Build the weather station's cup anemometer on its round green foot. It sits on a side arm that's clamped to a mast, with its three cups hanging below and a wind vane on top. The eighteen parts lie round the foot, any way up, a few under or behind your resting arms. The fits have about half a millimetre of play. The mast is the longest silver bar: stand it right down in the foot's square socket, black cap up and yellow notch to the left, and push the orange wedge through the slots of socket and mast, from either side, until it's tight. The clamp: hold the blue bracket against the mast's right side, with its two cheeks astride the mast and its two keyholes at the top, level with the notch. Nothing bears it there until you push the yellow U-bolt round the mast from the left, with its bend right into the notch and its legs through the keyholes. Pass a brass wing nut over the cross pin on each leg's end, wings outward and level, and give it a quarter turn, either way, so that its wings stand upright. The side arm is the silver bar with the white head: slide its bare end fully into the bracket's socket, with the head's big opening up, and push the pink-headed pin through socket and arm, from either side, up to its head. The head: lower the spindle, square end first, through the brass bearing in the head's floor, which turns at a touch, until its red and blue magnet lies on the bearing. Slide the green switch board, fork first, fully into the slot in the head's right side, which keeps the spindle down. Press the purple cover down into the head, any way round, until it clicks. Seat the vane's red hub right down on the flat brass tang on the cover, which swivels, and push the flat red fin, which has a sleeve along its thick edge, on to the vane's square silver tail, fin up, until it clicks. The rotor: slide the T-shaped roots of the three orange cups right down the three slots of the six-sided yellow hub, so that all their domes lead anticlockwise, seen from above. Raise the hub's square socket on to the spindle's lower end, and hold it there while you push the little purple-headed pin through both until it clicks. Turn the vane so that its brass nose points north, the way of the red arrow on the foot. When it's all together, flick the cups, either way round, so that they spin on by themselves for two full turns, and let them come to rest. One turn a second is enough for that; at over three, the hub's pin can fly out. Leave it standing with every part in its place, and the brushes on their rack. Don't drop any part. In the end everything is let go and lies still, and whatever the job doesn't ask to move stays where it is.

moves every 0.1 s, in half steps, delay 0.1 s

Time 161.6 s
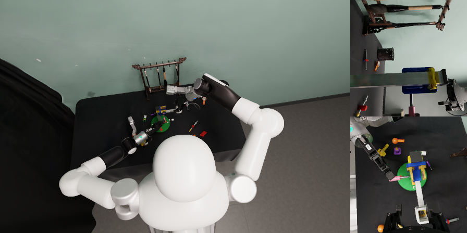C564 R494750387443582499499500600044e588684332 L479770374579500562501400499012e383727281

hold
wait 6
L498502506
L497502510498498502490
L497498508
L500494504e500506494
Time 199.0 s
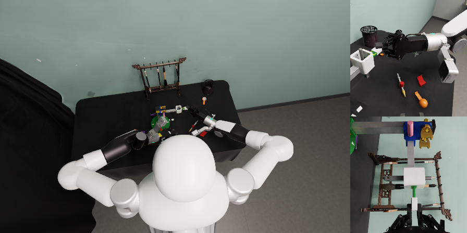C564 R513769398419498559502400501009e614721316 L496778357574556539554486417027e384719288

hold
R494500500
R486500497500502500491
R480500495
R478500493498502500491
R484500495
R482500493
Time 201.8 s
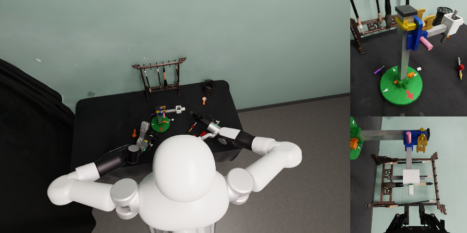C564 R521769386420498560503400500018e620719308 L458791359530566569594493466027e378717273

R527502484 L406540494493456510500
R512504497 L410538496493458510500
R504502500 L434530496495470508500
R504502500 L462520497498482504500
R504502500 L482510497498490502500
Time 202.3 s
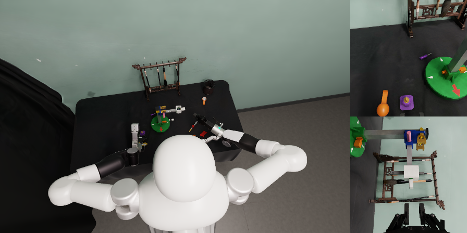C564 R525769383421498561503400501018e623718304 L437799359500570572600500501027e379719272

R504502500 L494506498
R504502500
hold
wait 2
L499514512
L498526526
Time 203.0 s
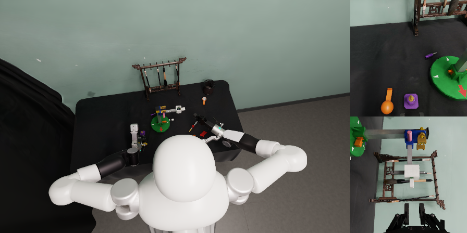C564 R525770383421498561503400501018e623718304 L436801360497570571600501504027e379720273

L500534532498500498500
L500532530
L500526526
L501516516
L501514514
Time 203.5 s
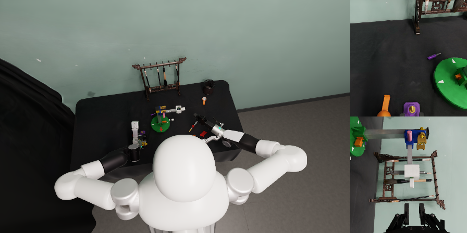C564 R525770383421498561503400501018e623718304 L435808366497571570600500504027e381724278

L499514514
L501514512
L501508508
L502508506
L499510508
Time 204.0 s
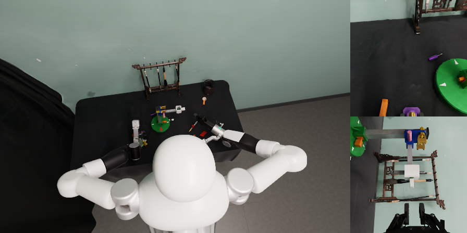C564 R525770383421498561503400501018e623718304 L435810369497571570600500504027e383726280

L499512510
L499510510
L502506504500500500473
L502502500500500500473
L500500500500500500479
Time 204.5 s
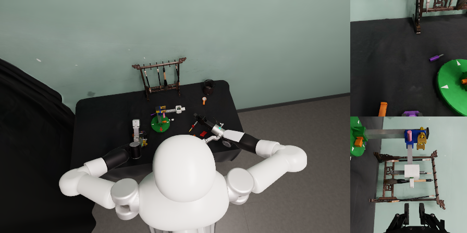C564 R525770383421498561503400501018e623718304 L435812371498571570600500504022e383727281

L500500500498500500479
L500500500498500500479
hold
hold
hold
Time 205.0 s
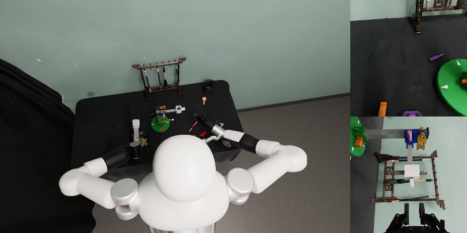C564 R525770383421498561503400501018e623718304 L435812371498571570600500504022e383726281

hold
L500478494
L501456488
L510426477502506500490
L520414465502514500490
L542408473502526500490
L561410486502536500490
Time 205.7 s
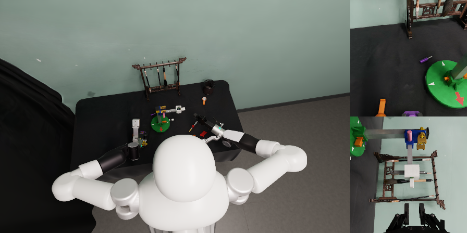C564 R525770383421498561503400501018e623718304 L440799365503572569600500496022e380720276

L572410499502542500490
L574412503502544500490
L575412513504546500490
L577414519504546500490
L578416529504548500490
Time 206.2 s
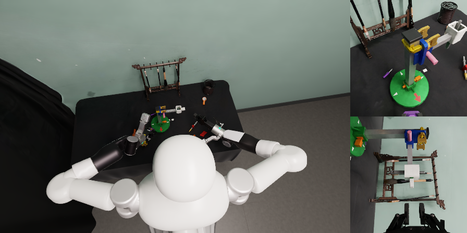C564 R525770383421498561503400501018e623718304 L459778364530573562590499457022e379713277

L582420536504548500490
L581426544504548500490
L585430548504550500490
L582436558502550500490
L582440564502550500490
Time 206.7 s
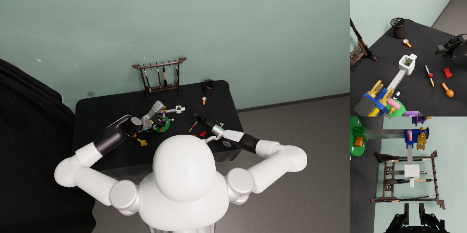C564 R525770383421498561503400501018e623718304 L480761372555572542561500421022e386710293

L579450570502548500490
L579456574502548500490
L569468573502540502490
L559478572502534502490
L537498549502522502490
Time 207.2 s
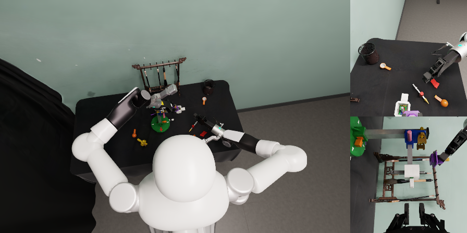C564 R525770383421498561503400501018e623718304 L499751389567572516524500403022e404702315

L518514527502510502490
L503514508
L502508502
hold
hold
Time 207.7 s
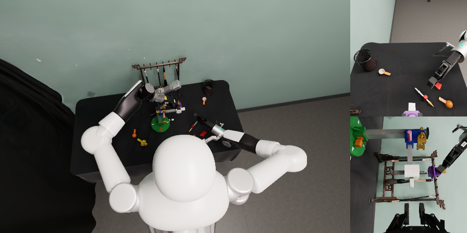C564 R525770383421498561503400501018e623718304 L503752394568573512517501401022e413700321

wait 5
L502504498
L506508498500502502490
L504506498
hold
hold
hold
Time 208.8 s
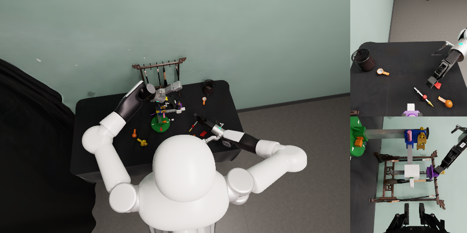C564 R525770383421498561503400501018e623718304 L504753394567573511516501401022e414700322

L500506502
L500512502
L498514500
L500514500
L500514500
L498516500
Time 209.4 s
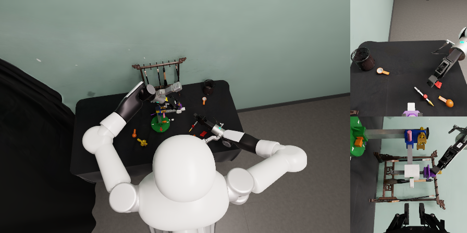C564 R525770383421498561503400501018e623718304 L503756394567573511515501401022e414701322

L498510500
L500504502
L500502502
hold
hold
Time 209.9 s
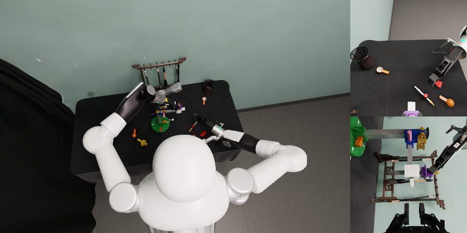C564 R525770383421498561503400501018e623718304 L503757394567573511516501401022e414702322

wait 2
L500506500498500498490
L500512500
L498512500
L500510500
L500512500
L500512500
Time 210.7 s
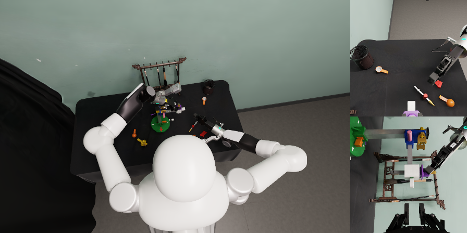C564 R525770383421498561503400501018e623718304 L503760394568573511516500401022e414703322

L500510500
L498512500
L500510500
L500506500
L500504500
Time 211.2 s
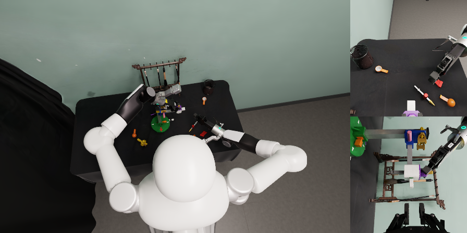C564 R525770383421498561503400501018e623718304 L503761394568572511515500401022e414704322

L500504500
L500504500
L500504500
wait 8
L500500500
L500500500498500498514
L500500500498500498510
L500500500500500500508
L500496500
L500496500
hold
L488486499
L476476498
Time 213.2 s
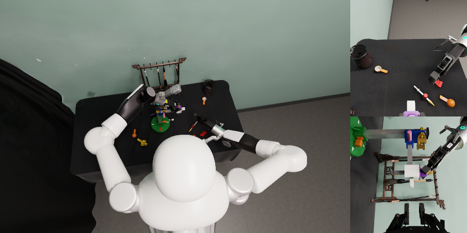C564 R525770383421498561503400501018e623718304 L503761394568572510515500401031e414704322

L461464511
L454456523502498502500
L457472549504494504500
L463492566504490504500
L473504568504490504500
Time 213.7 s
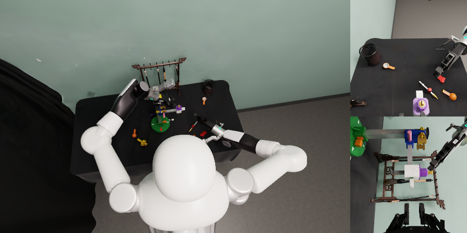C564 R525770383421498561503400501018e623718304 L494754400567573513518501402031e413700321

L468512562502490504500
L462522556502488506500
L458530551500486506500
L457538541500486506500
L452546531498484506500
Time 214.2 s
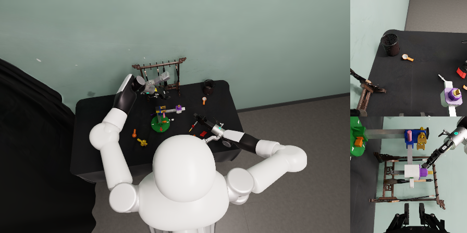C564 R525770383421498561503400501018e623718304 L484758415562576521528504404031e421702325

L450550527498484506500
L449554517496484506494
L452558505496486506494
L448560500496484506500
L446560492494484506500
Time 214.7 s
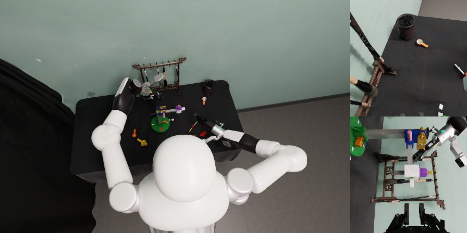C564 R525770383421498561503400501018e623718304 L472770420555579527541504409026e421706325

L451562485492486505500e477512488
L451562483494488506500
L451562479493488508500
L454560473494486506500
L458560471494488504500
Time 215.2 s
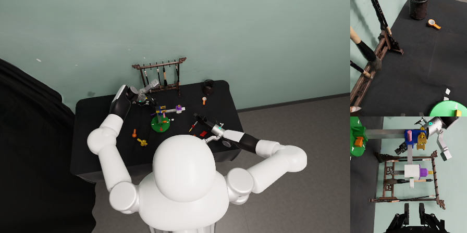C564 R525770383421498561503400501018e623718304 L461785417547583530551502414025e415710322

L460556469492490503500
L468548472494490504500
L474540474496492504500
L478534476496494502500
L483526483
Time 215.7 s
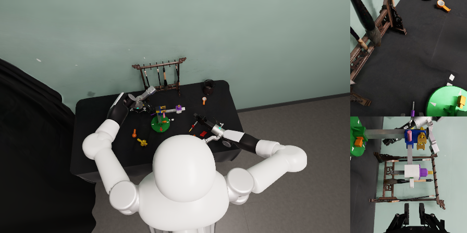C564 R525770383421498561503400501018e623718304 L453796411542586530558500419025e409713318

L487522485496496502500
L489516489
L491514489
L489514489498498500500
L491516489
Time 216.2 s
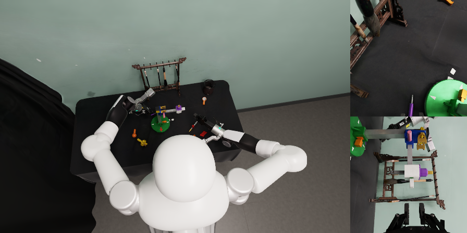C564 R525770383421498561503400501018e623718304 L450800408540587529560499420025e407715317

L491516491498496502500
L493512491
L494506494
L494504496
L496504498
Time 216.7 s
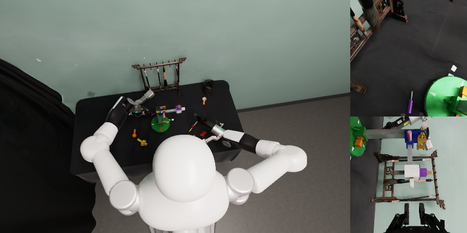C564 R525770383421498561503400501018e623718304 L449802407539587529561499421025e406715316

L498504498
L498504498
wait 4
L508520507502498500500
L517540513502496500500
L522532507
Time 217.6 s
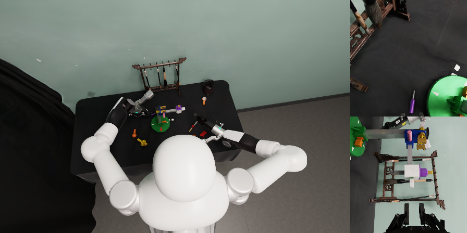C564 R525770383421498561503400501018e623718304 L449805407538587530563500422025e407717316

L522526507
L517526511502498498500
L522530507
L516522505
L514516507
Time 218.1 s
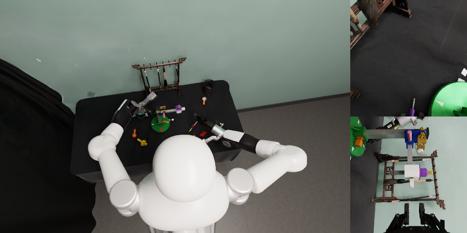C564 R525770383421498561503400501018e623718304 L452813409538587531564499423025e412722318

L514514505
L514514505
L512514505
L510514505502500500488
L510514503502500500488
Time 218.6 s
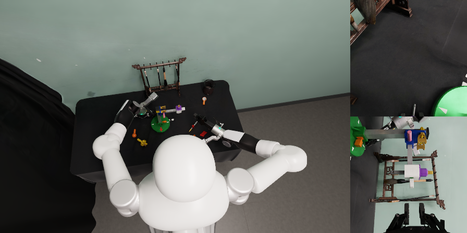C564 R525770383421498561503400501018e623718304 L454816411538587532564500423024e416724320

L508508501500502500492
L508502503500502500484
L506500502500502500486
L506500500500502500491
L504500500500500500491
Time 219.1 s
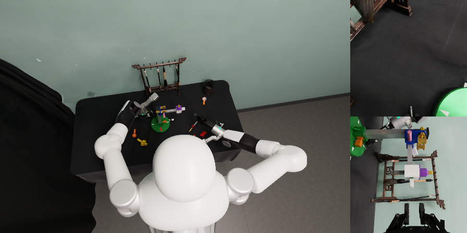C564 R525770383421498561503400501018e624718304 L455818411538587532564500423010e418725320

L504498500500500500491
hold
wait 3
R501510478 L498476498
R503518456500496498500 L496452496
R505534424498492498500 L484436475500496494491
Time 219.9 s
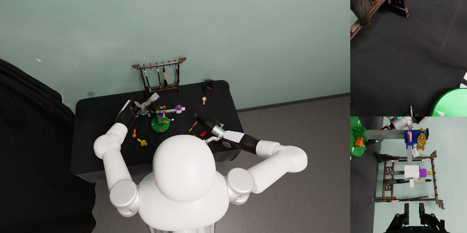C564 R526770381420498560502400500018e624718303 L456815410539587531563499423010e415724319

R508538408500492498500 L479434448499494490491
R507546400498492498500 L484456417493488480491
R507544402498492498500 L501472400492484471491
R505536420498494498500 L510486388486480467491
R504528440 L518484389484478463491
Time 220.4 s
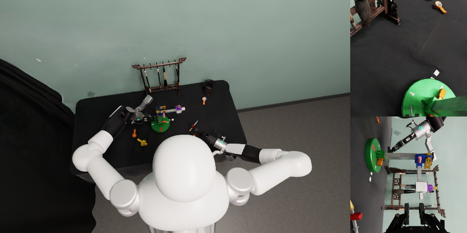C564 R527779359416499554500400499018e627718297 L456803393551581531569484429009e396719305

R502512468 L527482394485476459491
R501506488 L533482394485474457491
L541482403483474455491
L546482411483474453491
L555482426483474455491
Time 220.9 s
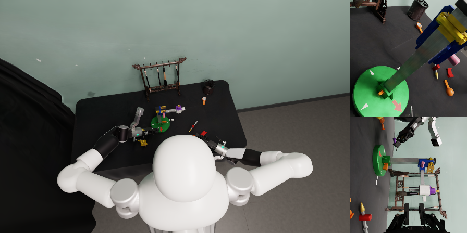C564 R528782353416500554500400500018e627719296 L467796368572560535568447450009e383721285

L561482434481474455491
L571480453481474453491
L575482463481474453491
L586482478481474453491
L593480486481474453491
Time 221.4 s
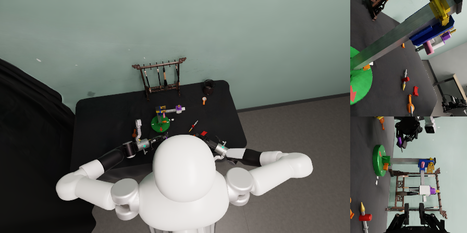C564 R528782353416500554500400500018e627719296 L484790357582532548547415475009e383727278

L602478503483476453491
L605478515483476451491
L602480531485478455491
L600484537487480461491
L578486539490486473491
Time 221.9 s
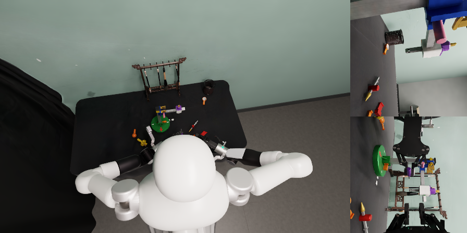C564 R528782353416500554500400500018e627719296 L509784361577506563511401495009e394745283

L558490532493492481491
L525498522497494492491e530530498
L508502507e513518489
L498506500
L498504500
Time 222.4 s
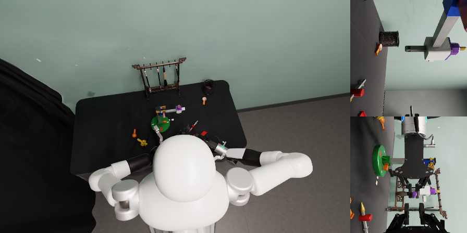C564 R528782353416500554500400500018e627719296 L518781367574500567500400500009e404754286

hold
hold
R479498511498502498500
R464496522498504498500
R465488518
R471492514500502502500
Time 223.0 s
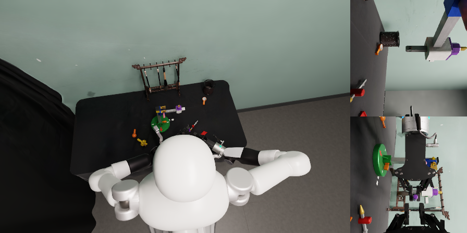C564 R524782356417502556499400501018e626720298 L518782367574500567500400500009e404754286

R475496514
R475496510
R481498509
R485498509
R487498509
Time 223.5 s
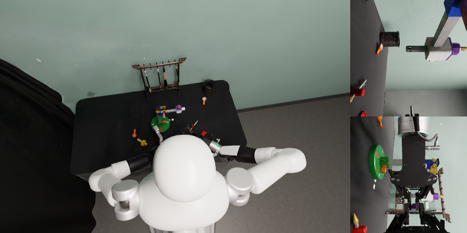C564 R518782359417501556500400502018e624722302 L518782367574500567500400500009e404754286

R487498511
R487498511
R489498509
R494498506500500500482
R498498504500502498482
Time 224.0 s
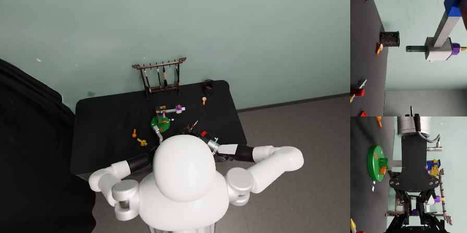C564 R516782360417501556500400502014e622723304 L518782367574500567500400500009e404754286

R500498502500502498491
R500498502500500500491
R500498502500500500492
hold
hold
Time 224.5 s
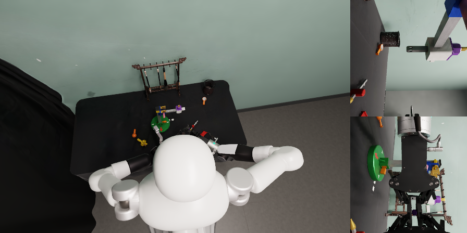C564 R515782361418502557499400502009e622723304 L518782367574500568500400500009e404754286

hold
hold
L500500500500500500514
L500500500500500500510
L502500500500500500508
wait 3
L486500497
L472500494
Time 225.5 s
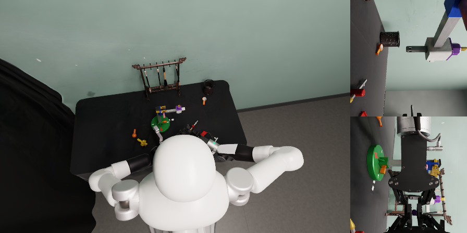C564 R515782361418502557499400502009e622723304 L518782367574500567500400500018e404754285

L470502494
L476502496e488502475
L480502497e492506473
L480504497
L482502497
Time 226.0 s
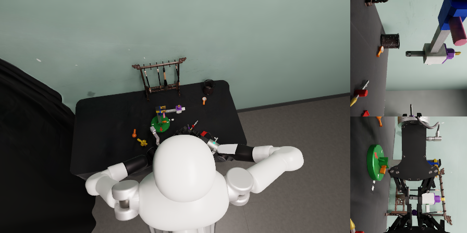C564 R515782361418502557499400502009e622723304 L513782366574500567500400500018e401753281

L482500497
L482502497
L486502499e495504482
L492502499e499506484
L496502500
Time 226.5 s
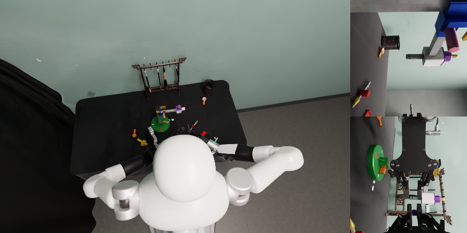C564 R515782361418502557499400502009e622723304 L509782365574500567500400500018e399752279

hold
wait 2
R507496519496508496492 L477500490
R512494537493518491492 L453500481
R516484557493528487492 L420504470
R518482565489532485492 L402504461
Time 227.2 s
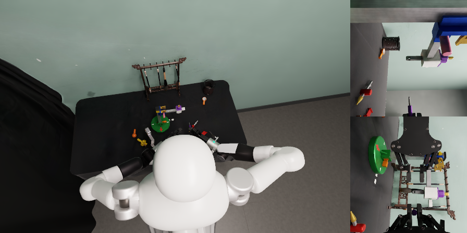C564 R518782366424509564494400506009e623722303 L503781362574500567500400500018e395749275

R513480551493526489492 L396508463502502506500
R508482535496518494492 L404508465505504508500
R503492516498508498492 L429510481518514523500e470456476
R496492506 L451516491528524536500
R496498502 L454512503531526538500
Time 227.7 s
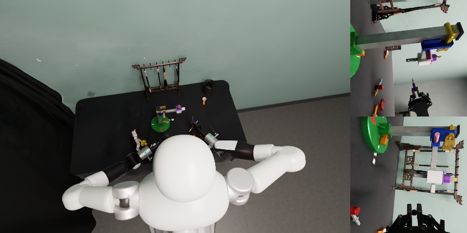C564 R521780375437518575488402513009e623720304 L483783354580503560511401490018e384737267

R496498502 L454510503531526538500
L456510503531526538500
L456510501531526538500
L456510503534526536500
L458510503534526536500
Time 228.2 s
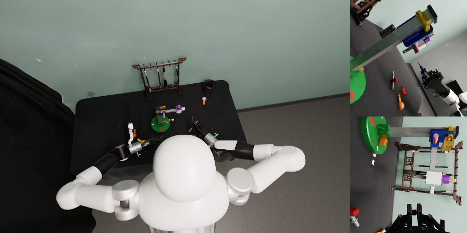C564 R520779375436517575489402513009e623720304 L473787352590517541536417457018e381730268

L458510503531526538500
L458508501531528538500
L458508501533528538500
L458508501534526536500
L458508503532526536500
